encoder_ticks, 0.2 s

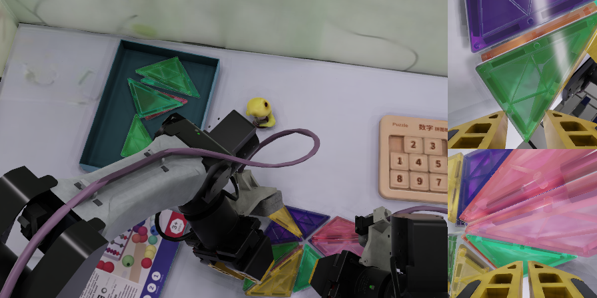R joints 7 63 19 -26 -31 27, 181 -123 26, 23 54 -81, -18 -79 -58, 3. L joints -34 107 62 -53 43 -10, 172 -23 48, -47 -51 -72, -18 -74 64, 27. Camera 56 -2 817, 35 4 -94, 11 -99 0
2125,2767,2269,1749,1697,2355,3,1661,3270,2754,1441,2540,1939,27

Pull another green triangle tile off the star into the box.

2128,2777,2267,1764,1704,2362,4,1665,3256,2759,1436,2548,1945,12
